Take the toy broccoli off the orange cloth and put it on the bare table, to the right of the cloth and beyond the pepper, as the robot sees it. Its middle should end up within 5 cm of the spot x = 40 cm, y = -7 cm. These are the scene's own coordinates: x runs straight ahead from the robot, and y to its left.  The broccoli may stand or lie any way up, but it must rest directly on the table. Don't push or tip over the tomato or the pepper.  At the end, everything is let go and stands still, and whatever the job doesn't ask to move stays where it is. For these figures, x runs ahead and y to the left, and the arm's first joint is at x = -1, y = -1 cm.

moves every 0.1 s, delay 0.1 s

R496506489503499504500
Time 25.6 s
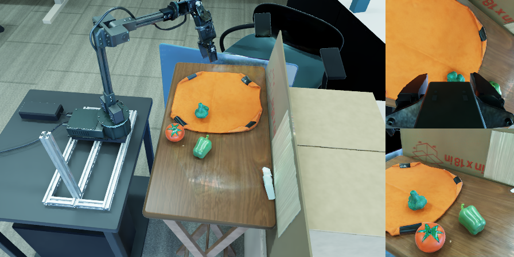C550 R514656452530591470468539586056

R493507479508500506500
R489515464511501510500
R488516455513501511500
R488521456513502511500
R491524462512503510500
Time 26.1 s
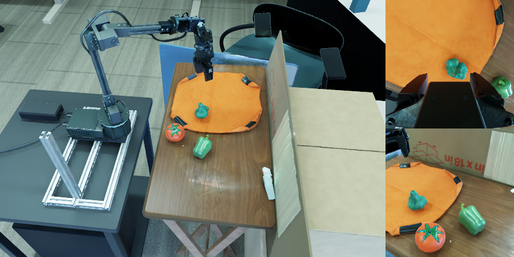C550 R509665439513598484457520588056

R493522473511503510500
R496517483509503508500
R500508491505503503500
R501501497502502500500
R501498500
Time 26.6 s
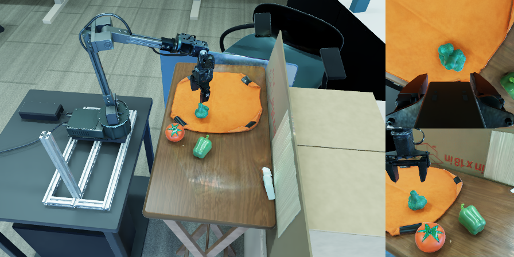C550 R506674429499600497457502590056

R501498501
R502497501
R502497501
R501498501
R501498500
hold
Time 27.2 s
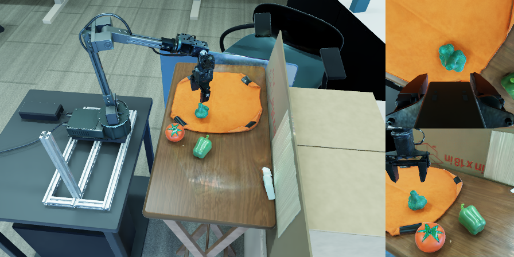C550 R506674429499600498457502590056

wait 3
R502509501501494500500
R504518502501487500500
R502526501500485501500
R499530501500484502500
R498525500500490502500
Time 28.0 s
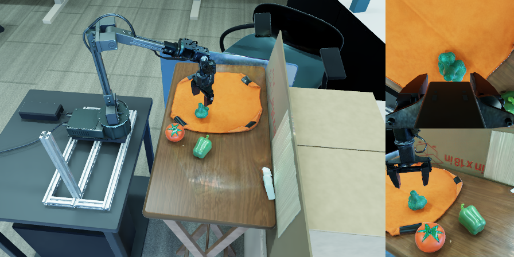C550 R508680430502600500441502581056

R498520500499496502500
R498511499
R498505499
R498502500
R498502500
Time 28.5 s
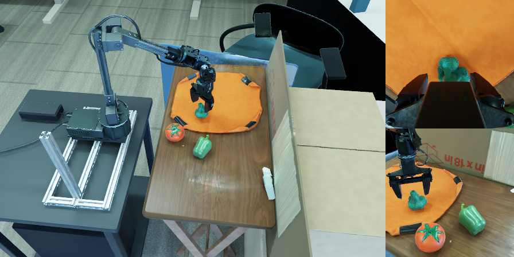C550 R508686430501600500436501577056

R499502499
R499502499
R499502500
R499502500
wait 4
R500500500500500500460
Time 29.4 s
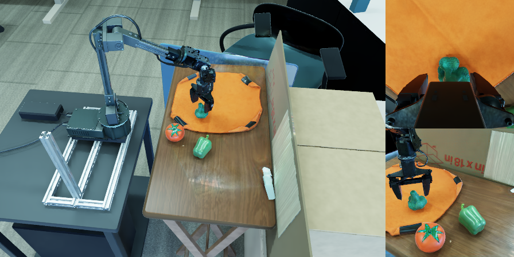C550 R508686430500600499436500577056

R500500500500500500460
R500500500500500500460
R500500501500500500478
R500499500500500500481
R500500500500500500482
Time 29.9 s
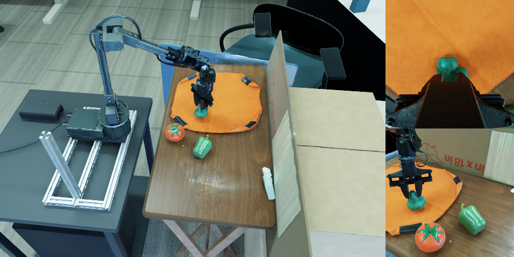C550 R508686430500600499436500577019

R500500500500500500482
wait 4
R501489499
R502478497
R512469486
R523463476
R531474464501502497490
R534489458
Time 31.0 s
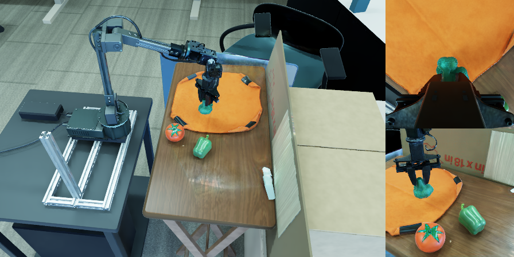C550 R513676424499600499434500575019

R534499456500503500490
R534502456500503501490
R533504457
R533508457
R527518464
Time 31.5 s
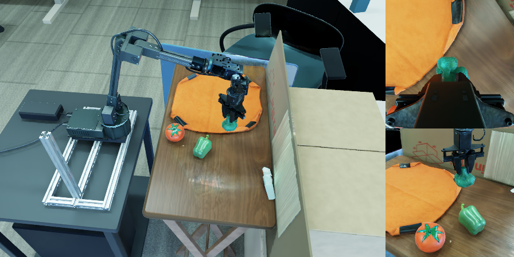C550 R530675404501600498434502575019

R521527471
R512526484
R506522493
R503514498
R501510499
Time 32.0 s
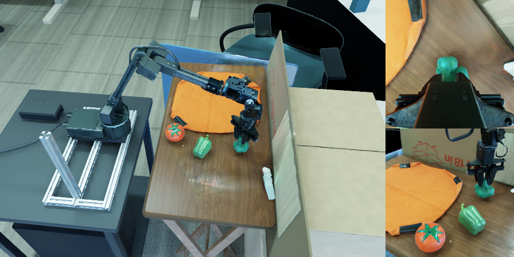C550 R537685394500600498435501576019

R500506500
R500503500
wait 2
R500501500500500500538
R500501500500500500538
R500500499500501500530
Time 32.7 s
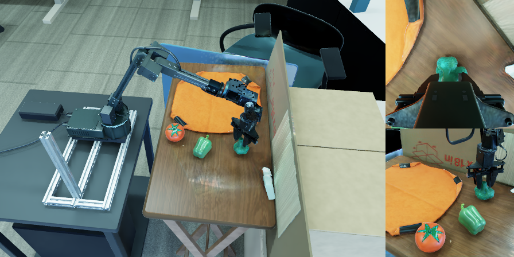C550 R537687394500600498435501576036

R500498500500500500510
R500485500
R500472500
R493459500
R485453501
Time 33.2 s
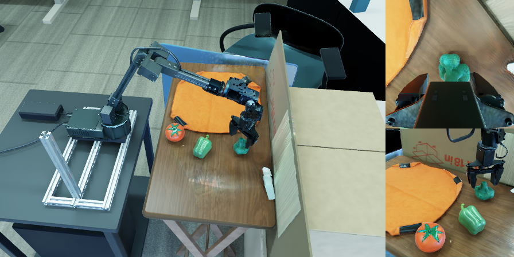C550 R536684395496600499435498576055

R473457502499501497500
R463468502
R463479502
R470484501
R485490500
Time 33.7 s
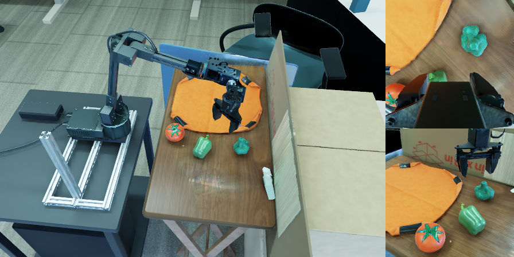C550 R522669396497600500436498577055

R495494499
R499496499
R499497499
R499497499
R499497499
R499497500
hold
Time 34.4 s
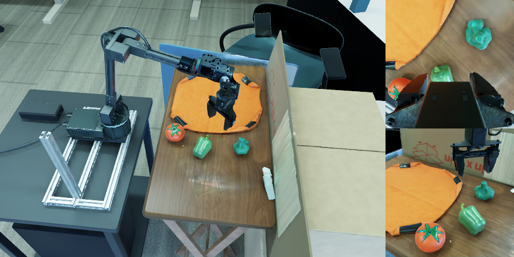C550 R520668396498600500436499577055

hold
hold
hold
hold
hold
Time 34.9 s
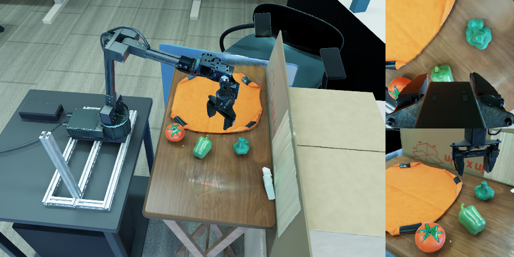C550 R520667396498600500436499577055

hold
hold
hold
hold
hold
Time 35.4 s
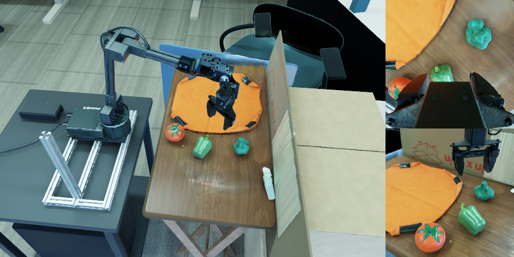C550 R520667396498600500436499577055

hold
hold
hold
hold
hold
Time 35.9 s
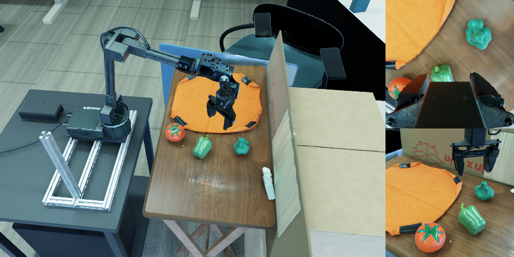C550 R520667396499600500436499577055

done
